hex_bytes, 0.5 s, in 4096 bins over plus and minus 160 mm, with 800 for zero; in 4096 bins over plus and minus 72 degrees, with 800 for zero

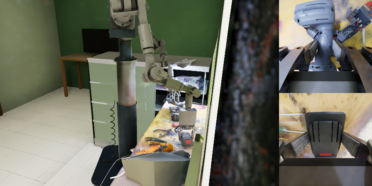R 287 720 1144, 0 100 -2, 100 0 6, 73. L 300 672 1610, 20 95 -25, -73 -2 -68, 38. Base. Camera 757, 0 34 94, 100 0 0

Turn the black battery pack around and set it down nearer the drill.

89F8177FD8287FBA219898558ED81778A7F994DFFF800800800
